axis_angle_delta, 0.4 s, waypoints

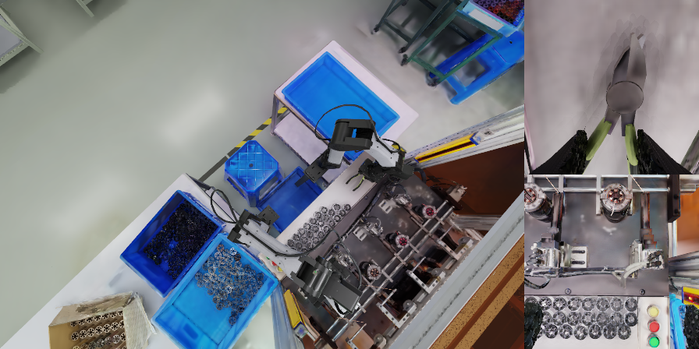R 279 -170 312, 49 -1 -87, -1 -100 0, 94. L 169 311 38, 0 -4 -100, 99 11 -1, 36. Camera -31 -166 1075, -13 12 -98, 69 73 0

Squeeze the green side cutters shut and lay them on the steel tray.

right position: 0.0 0.0 0.0
left position: 0.3 1.3 -1.0; rotation: 0.63 0.16 0.76 2.5; gripper: 0.0
